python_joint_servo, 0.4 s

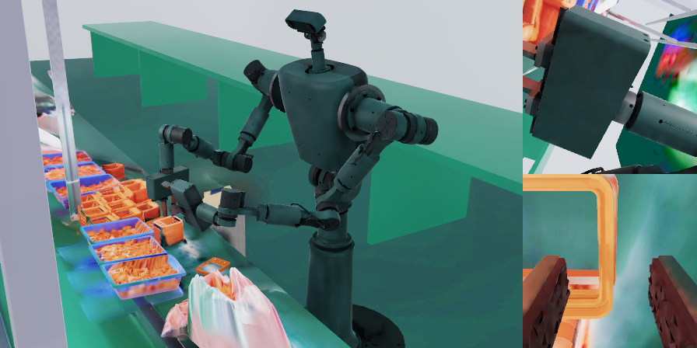R joints 149 -110 71 71 1 -121 -80, 550 -249 62, 1 -1 -100, -95 -30 0, 29. L joints -116 -122 107 -76 -56 59 -36, 592 -108 176, 18 -98 -4, 38 3 92, 86. Base. Camera 1200 1497 868, -47 -81 -34, -87 50 0
right.servo_j([2.593, -1.913, 1.232, 1.246, 0.021, -2.118, -1.388])
right.gripper.move(0.029)
left.servo_j([-2.025, -2.121, 1.863, -1.332, -0.977, 1.027, -0.633])
left.gripper.move(0.086)
base.move(0.000, 0.000, 0.000)

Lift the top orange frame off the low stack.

right.servo_j([2.583, -1.911, 1.232, 1.238, 0.021, -2.099, -1.388])
base.move(0.000, 0.000, -0.001)
